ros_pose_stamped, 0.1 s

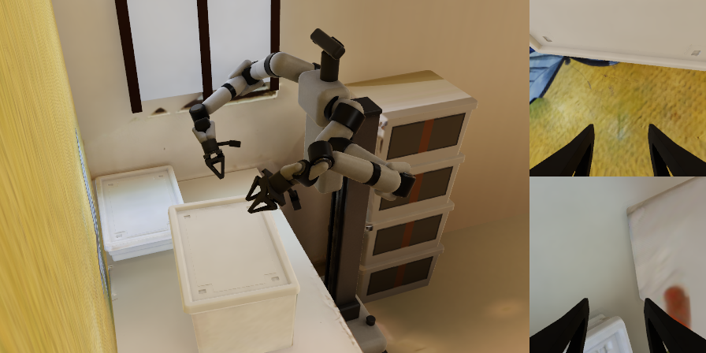R 340 -106 259, -17 54 -82, 27 83 49, 44. L 376 345 460, 70 -25 -67, 18 97 -16, 44. Camera 756 1497 1381, -28 -78 -56, -94 34 0
right_pose: {position: {x: 0.3396, y: -0.1059, z: 0.2589}, orientation: {x: -0.107, y: -0.949, z: -0.273, w: 0.120}}
right_gripper: {position: 0.0440}
left_pose: {position: {x: 0.3762, y: 0.3454, z: 0.4600}, orientation: {x: 0.053, y: 0.912, z: -0.113, w: 0.392}}
left_gripper: {position: 0.0437}

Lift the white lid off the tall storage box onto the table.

right_pose: {position: {x: 0.3416, y: -0.0980, z: 0.2590}, orientation: {x: -0.116, y: -0.938, z: -0.299, w: 0.133}}
right_gripper: {position: 0.0449}
left_pose: {position: {x: 0.3745, y: 0.3571, z: 0.4540}, orientation: {x: 0.031, y: 0.909, z: -0.135, w: 0.393}}
left_gripper: {position: 0.0449}
